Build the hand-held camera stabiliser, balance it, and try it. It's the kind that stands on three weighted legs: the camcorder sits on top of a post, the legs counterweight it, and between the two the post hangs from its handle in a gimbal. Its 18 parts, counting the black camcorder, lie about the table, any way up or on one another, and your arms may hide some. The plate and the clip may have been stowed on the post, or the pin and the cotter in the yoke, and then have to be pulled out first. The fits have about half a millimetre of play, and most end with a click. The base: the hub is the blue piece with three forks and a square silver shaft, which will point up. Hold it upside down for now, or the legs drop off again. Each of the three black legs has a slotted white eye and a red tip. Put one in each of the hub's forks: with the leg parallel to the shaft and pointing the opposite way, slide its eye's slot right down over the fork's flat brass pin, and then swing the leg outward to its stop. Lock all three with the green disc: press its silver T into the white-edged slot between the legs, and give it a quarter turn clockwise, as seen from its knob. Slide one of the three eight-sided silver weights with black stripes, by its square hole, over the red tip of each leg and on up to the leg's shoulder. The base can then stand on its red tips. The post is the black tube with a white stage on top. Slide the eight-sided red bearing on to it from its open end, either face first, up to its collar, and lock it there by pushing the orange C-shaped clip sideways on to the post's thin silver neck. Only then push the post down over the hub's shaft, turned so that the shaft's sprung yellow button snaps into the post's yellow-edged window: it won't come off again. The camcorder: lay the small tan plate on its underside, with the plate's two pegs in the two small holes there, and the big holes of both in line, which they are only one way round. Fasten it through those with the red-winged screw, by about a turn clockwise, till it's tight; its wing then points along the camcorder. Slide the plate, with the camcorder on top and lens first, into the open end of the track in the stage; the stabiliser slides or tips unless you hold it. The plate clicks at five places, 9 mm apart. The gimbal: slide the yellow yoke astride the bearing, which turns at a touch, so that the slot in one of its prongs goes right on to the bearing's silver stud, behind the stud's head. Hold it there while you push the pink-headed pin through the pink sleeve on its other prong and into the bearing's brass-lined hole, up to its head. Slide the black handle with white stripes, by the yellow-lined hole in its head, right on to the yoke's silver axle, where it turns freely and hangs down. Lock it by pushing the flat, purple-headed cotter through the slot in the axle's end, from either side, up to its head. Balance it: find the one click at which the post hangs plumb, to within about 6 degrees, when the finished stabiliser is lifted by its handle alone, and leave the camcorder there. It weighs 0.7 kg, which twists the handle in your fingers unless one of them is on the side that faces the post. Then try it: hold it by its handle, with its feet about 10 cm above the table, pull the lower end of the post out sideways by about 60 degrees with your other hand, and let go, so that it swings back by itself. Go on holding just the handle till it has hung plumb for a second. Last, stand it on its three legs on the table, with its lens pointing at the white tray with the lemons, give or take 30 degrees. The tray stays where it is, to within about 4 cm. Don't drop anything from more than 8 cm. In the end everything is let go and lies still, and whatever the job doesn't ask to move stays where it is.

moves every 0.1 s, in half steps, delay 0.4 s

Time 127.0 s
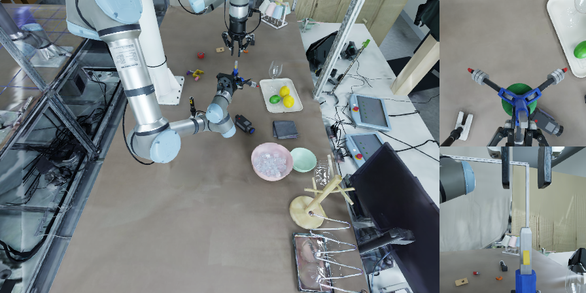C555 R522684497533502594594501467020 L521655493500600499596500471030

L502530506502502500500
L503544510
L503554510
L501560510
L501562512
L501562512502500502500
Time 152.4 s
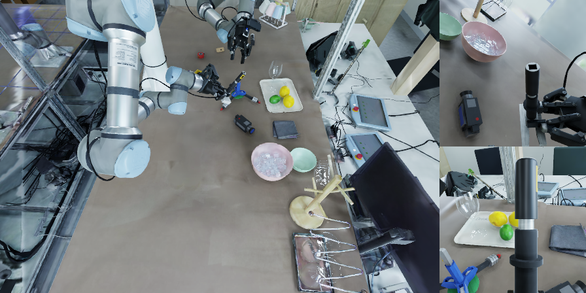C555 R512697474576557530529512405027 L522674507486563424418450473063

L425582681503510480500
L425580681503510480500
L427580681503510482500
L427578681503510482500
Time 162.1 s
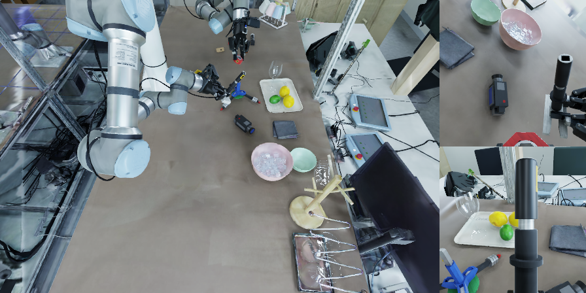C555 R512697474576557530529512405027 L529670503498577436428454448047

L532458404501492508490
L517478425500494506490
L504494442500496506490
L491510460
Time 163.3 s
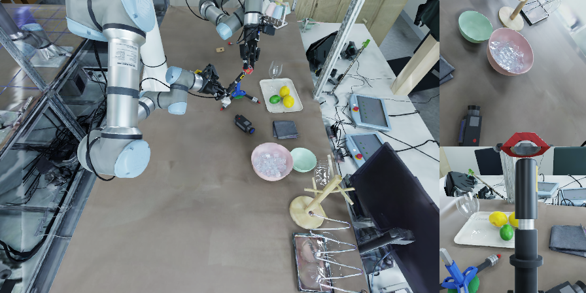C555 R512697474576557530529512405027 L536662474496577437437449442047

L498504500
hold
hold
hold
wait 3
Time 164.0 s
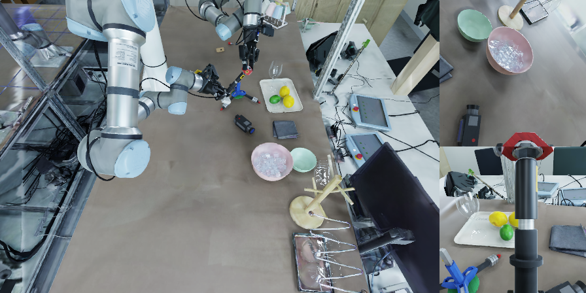C555 R512697474576557530529512405027 L535663474495577437437449442047

hold
L500500500
L498502500
L496504500
L496508500
L494508500
L492508499
L492508499
L492510499
L492510499
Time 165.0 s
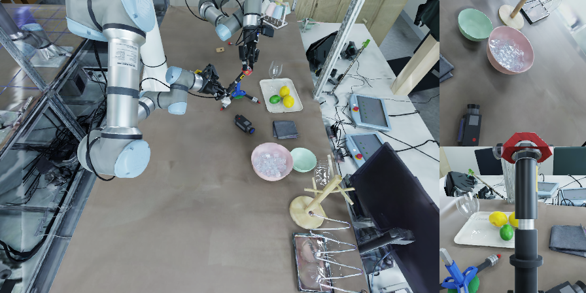C555 R512697474576557530529512405027 L535664474495578437437449442047

L488514499
L486518499
L484522497
L482524497
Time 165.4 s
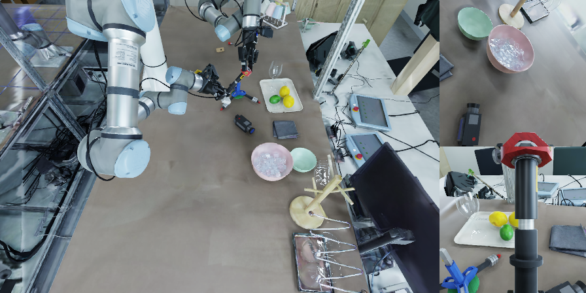C555 R512697474576557530529512405027 L534665474495578437437449442047

L480526497
L480526497
L480526495
L480526495
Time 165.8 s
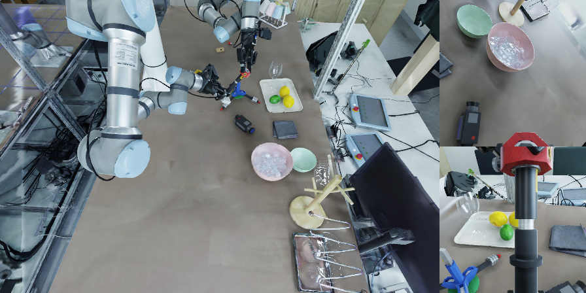C555 R512697474576557530529512405027 L533667474495578437437449442047

L480526495
L480526495
L480526497
L480526497
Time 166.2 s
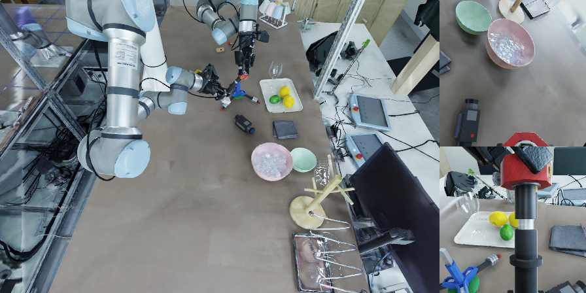C555 R512697474576557530529512405027 L530670474495578437437449442047

L480526497
L480524497
L480524495
L480526495
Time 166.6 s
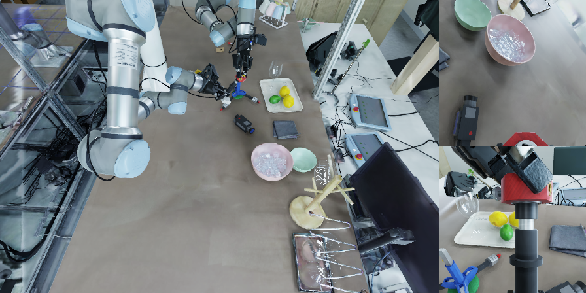C555 R512697474576557530529512405027 L528674473495578437437449442047

L480526495
L480526495
L480526497
L480526497
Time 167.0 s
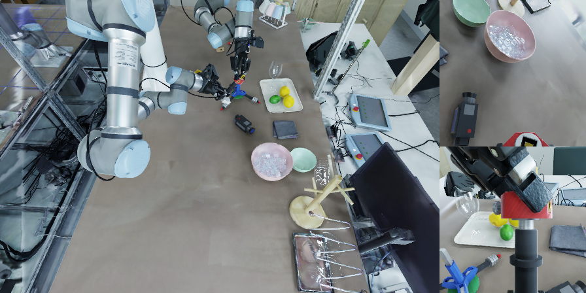C555 R512697474576557530529512405027 L526677473495578437437449442047

L480522497
L482520497
L486516497
L490512499
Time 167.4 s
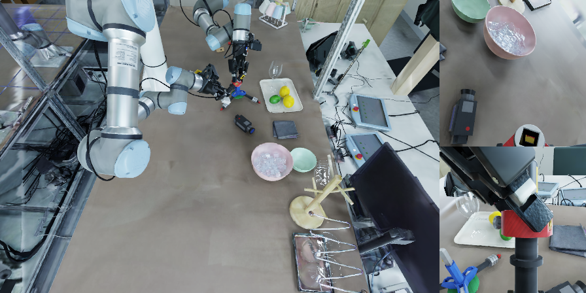C555 R512697474576557530529512405027 L523680473495578437437449442047

L492508499
L494504498
L496502498
hold
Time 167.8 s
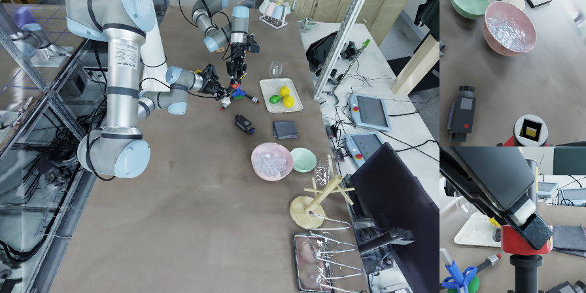C555 R512697474576557530529512405027 L522682472496578437437449442047

hold
hold
hold
L498498500502500500517
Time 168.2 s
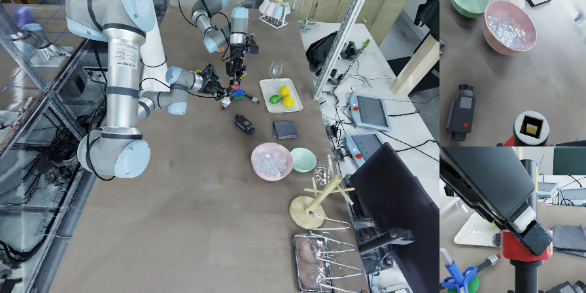C555 R512697474576557530529512405027 L521683472496578437437449442047

L500498500502500500517
L500500500502500500517
L500500500500500500517
L500500498500500500517
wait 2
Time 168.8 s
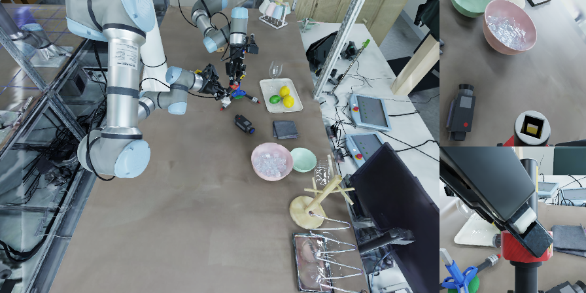C555 R512697474576557531529512405027 L521683472496578437437449441047

hold
hold
hold
hold
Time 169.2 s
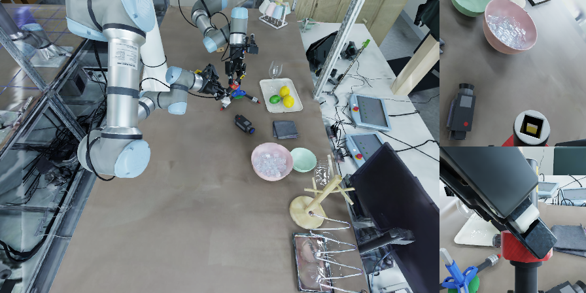C555 R512697474576557530529512405027 L521683472495578438437449441063

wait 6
L503482516
L504464530
L505444554502498500486
L511432575502496500486
L516446599506484502486
L520464617508472501490
L527502639514454503492
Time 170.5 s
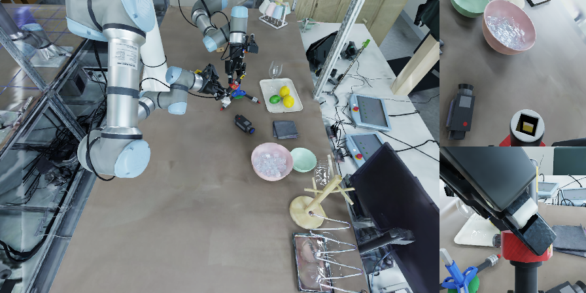C555 R512697474576557530529512405027 L521680474496578437437449441063

L534534656518440503500
L539562672522428503500
L542580682524420502500
L540590690524416502500
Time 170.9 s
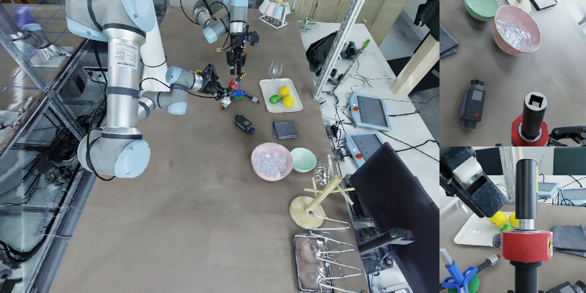C555 R512697474576557530529512405027 L523675486500580439442451435049

L541592696524412502500
L541590700526412502500
L541588702526412502500
L541584702526412502500
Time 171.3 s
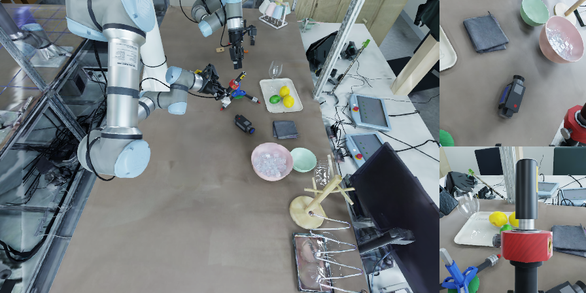C555 R512697474576557530529512405027 L528682506516585450465457417049

L539584704526412502500
L539582704526412502500
L539580704526412502500
L539580704526412502500
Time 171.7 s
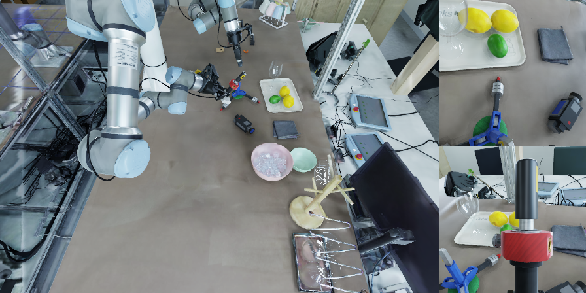C555 R512697474576557530529512405027 L533693530530590468499467406049

L539578706526412502500
L541578706526412502500
L539576708526412502500
L539578708526412502500
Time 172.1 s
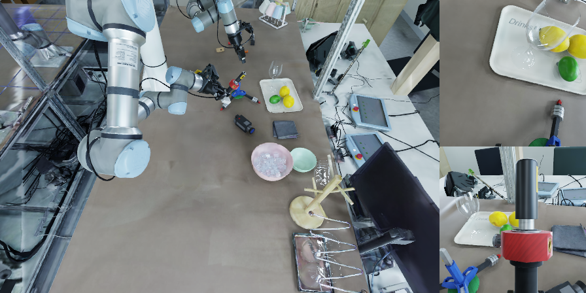C555 R512697474576557530529512405027 L538704554537593491534477409049

L539580708526412502500
L539578708526412502500
L537578706526412502500
L537578706526412502500
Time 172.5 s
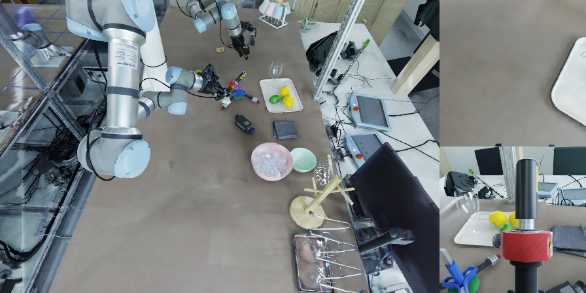C555 R512697474576557530529512405027 L542713578534593514566487426049

L537578706526412502500
L537578704526412502500
L535576702526412502500
L532568682524420502500
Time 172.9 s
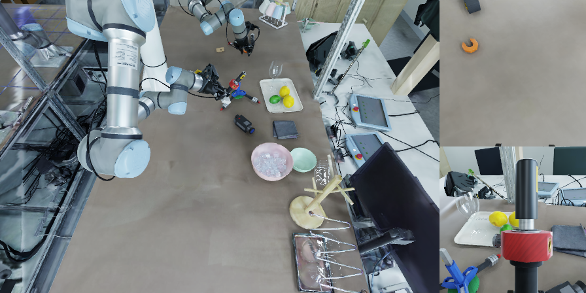C555 R512697474576557530529512405027 L547723602524590535588495453049

L527562667522428503500
L520542619516448503500
L513526575510466501500
L507514542506482502500
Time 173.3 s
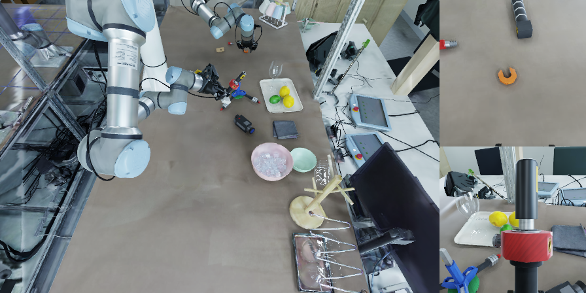C555 R512697474576557530529512405027 L551731623510586549599499483049

L505506522502490500500
L503502510
L502500506
hold
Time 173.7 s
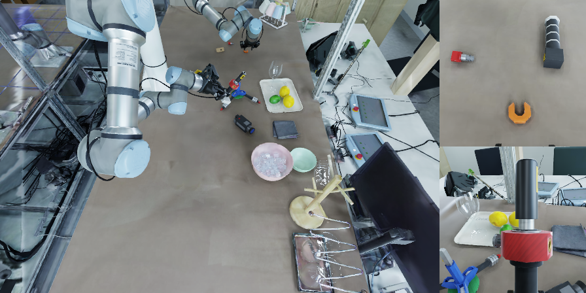C555 R512697474576557530529512405027 L554737640495582557600500508050

hold
hold
hold
hold
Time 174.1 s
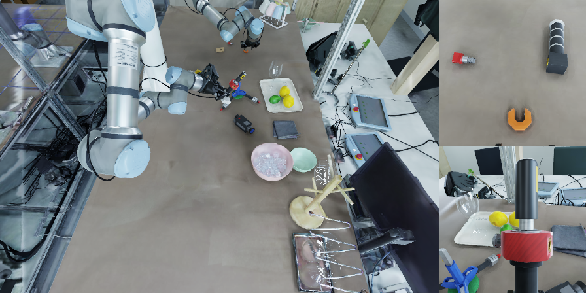C555 R512697474576557530529512405027 L554738641494582557599500510050

L494516528
L490534557500504500500
L487548571
L487556575
L488558567
L490560557
L493546541
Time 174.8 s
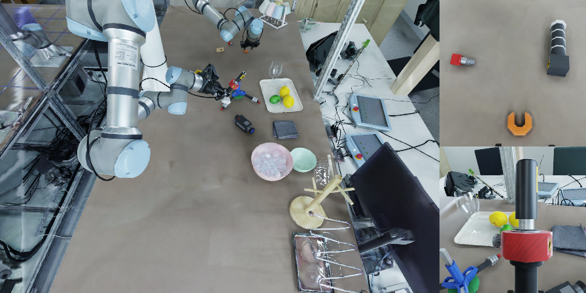C555 R512697474576557530529512405027 L554740645495582557600500510050

L496532524
L497520514
L496512506
L496506502
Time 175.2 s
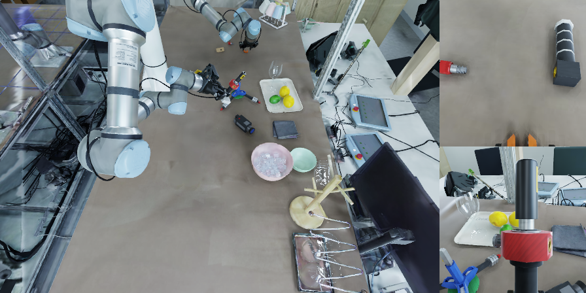C555 R512697474576557530529512405027 L552746653495582557600500509050

L498504500
hold
hold
hold
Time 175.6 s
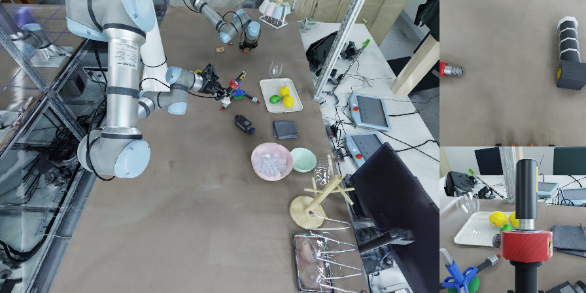C555 R512697474576557530529512405027 L552748655495582557600500509050

hold
hold
hold
L500498498500500500460
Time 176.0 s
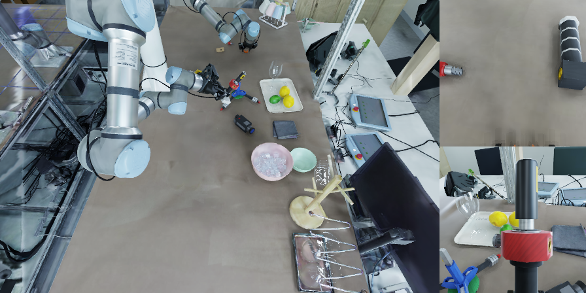C555 R512697474576557530529512405027 L552749655495582557600500509050

L500498498500500500460
L500500500500500500460
hold
L500500500500500500460
L500500500500500500467
L500500500500500500467
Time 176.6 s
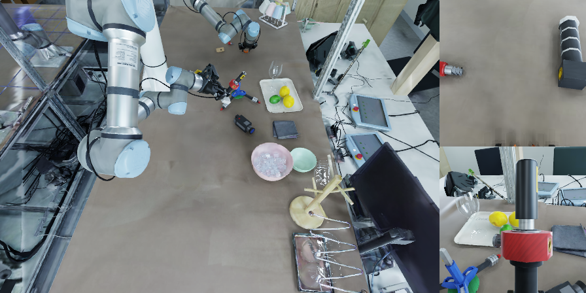C555 R512697474576557530529512405027 L552749655495582557600500509042

L500500500500500500467
hold
hold
hold
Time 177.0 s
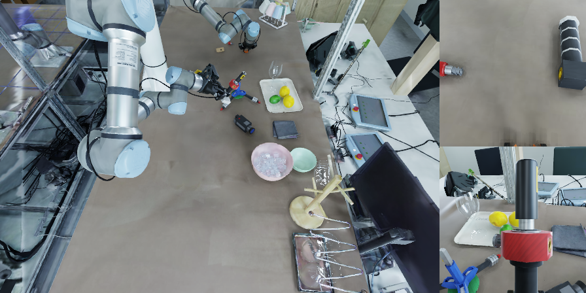C555 R512697474576557530529512405027 L552749655495582557600500509033

hold
L500476500
L500452498
L499424486498506500490
L496406476496512500490
L490404445490528501490
L487408417486542501490
L480420379480560499490
L474432349476572500490
